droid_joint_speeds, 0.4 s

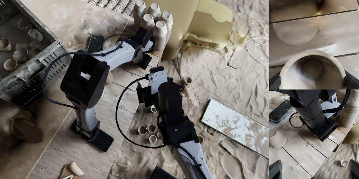R joints 46 75 53 -10 -4 -2, 278 89 201, 55 66 -52, 77 -64 0, 83. L joints 0 107 70 -31 -1 0, 418 211 28, 36 1 -93, 0 -100 -1, 67. Camera 48 13 785, 28 17 -94, 53 -85 0

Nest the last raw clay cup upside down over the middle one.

[0.00, 0.00, 0.00, 0.01, -0.01, 0.00, 0.15, 0.14, -0.12, 0.43, -0.64, 0.26, -0.20, 0.35]
